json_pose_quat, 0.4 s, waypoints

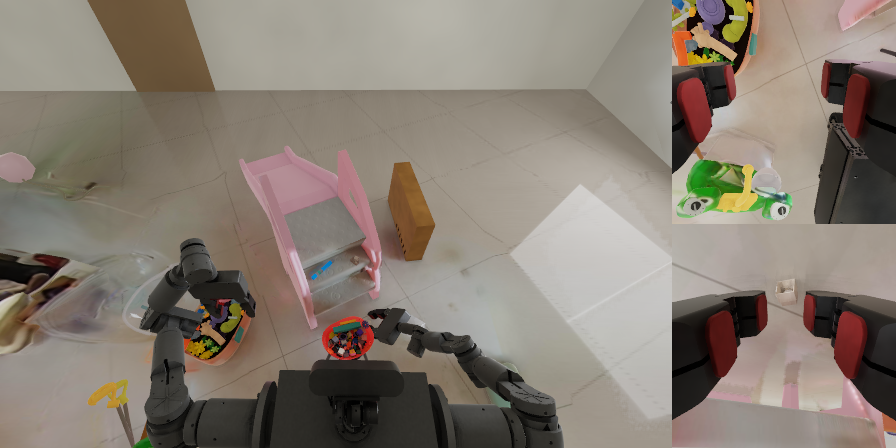R 550 -121 27, 41 45 -80, -80 60 -7, 53. L 384 441 520, 1 2 -100, 1 -100 -2, 106. Camera -65 25 1623, 63 2 -77, 2 -100 -1
{"right": {"position": [0.550, -0.121, 0.027], "rotation": [0.298, -0.435, 0.842, 0.110], "gripper": 0.053}, "left": {"position": [0.384, 0.441, 0.520], "rotation": [0.008, -1.000, -0.003, -0.005], "gripper": 0.106}}

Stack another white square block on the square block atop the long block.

{"right": {"position": [0.550, -0.121, 0.028], "rotation": [0.298, -0.435, 0.842, 0.111], "gripper": 0.056}, "left": {"position": [0.385, 0.440, 0.521], "rotation": [0.007, -1.000, -0.004, -0.005]}}
